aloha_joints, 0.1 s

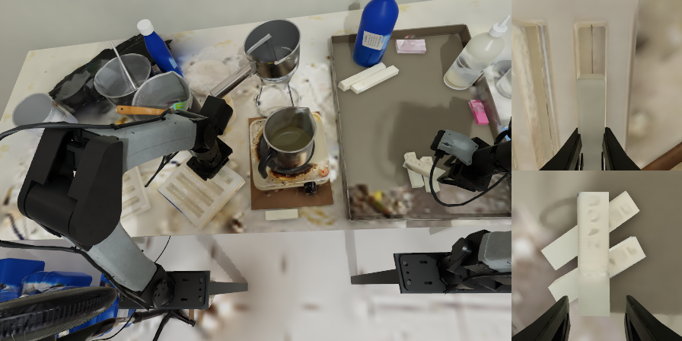R joints -27 90 38 -36 -20 -85, 222 -374 55, 19 28 -94, 82 -57 0, 44. L joints -23 109 60 -38 -9 -71, 302 197 48, 11 12 -99, 72 -70 -1, 17. Camera -8 8 727, 39 10 -92, -5 -99 -14
[-0.396, 1.896, 1.040, -0.671, -0.160, -1.239, 0.18, -0.475, 1.579, 0.655, -0.621, -0.343, -1.476, 0.45]

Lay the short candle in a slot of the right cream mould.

[-0.404, 1.907, 1.027, -0.645, -0.161, -1.264, 0.04, -0.475, 1.607, 0.630, -0.570, -0.343, -1.476, 0.45]
